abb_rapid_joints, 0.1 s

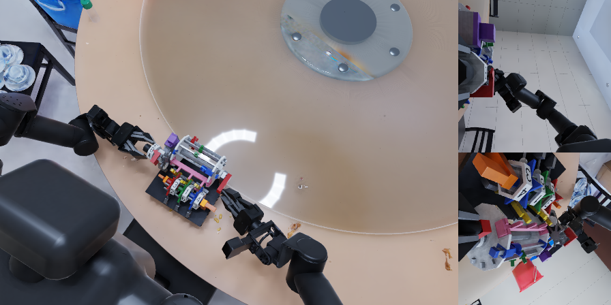R joints 127 -102 -76 -109 15 -33 -18, 275 -148 157, 32 91 -27, 64 0 77, 18. L joints 144 125 78 -78 78 -70 -64, 268 141 176, 0 -97 26, -100 0 1, 42. Camera 162 -221 1010, 26 16 -95, 52 -85 0
T_ROB_R: MoveAbsJ [126.6,-101.7,-75.7,-109.0,14.7,-33.0,-17.8], vmax, fine, tool0;
T_ROB_R: g_MoveTo 17.7;
T_ROB_L: MoveAbsJ [143.6,125.0,77.7,-78.1,77.6,-70.3,-63.6], vmax, fine, tool0;
T_ROB_L: g_MoveTo 42.0;

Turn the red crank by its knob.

T_ROB_R: MoveAbsJ [125.3,-100.9,-76.5,-109.9,13.0,-33.3,-15.9], vmax, fine, tool0;
T_ROB_R: g_MoveTo 0.0;
